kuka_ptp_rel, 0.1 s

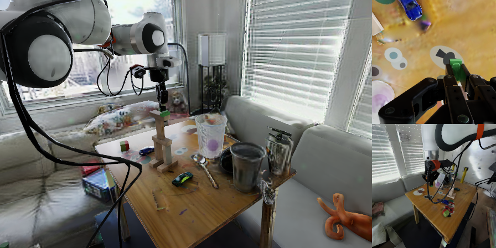R joints -5 17 29 -86 -10 102 51, 617 209 149, 1 0 -100, 43 90 1, 14. Camera 127 -451 416, 63 67 -39, 72 -70 -4

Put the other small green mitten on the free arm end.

PTP_REL {A1 -0.93, A2 -2.52, A3 -0.35, A4 -1.26, A5 1.28, A6 -0.82, A7 -3.49}
GRIP(0.5)
